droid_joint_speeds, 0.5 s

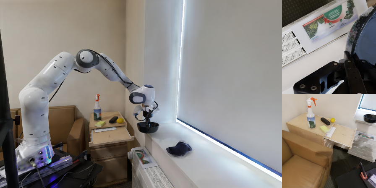R joints -20 40 -20 -100 35 138 8, 558 -401 126, 19 8 -98, 93 30 20, 6. Camera -382 -806 542, 89 44 -14, 45 -89 2

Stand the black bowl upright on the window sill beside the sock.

[-0.14, 0.26, -0.04, 0.44, -0.01, -0.18, 0.18, 1.00]
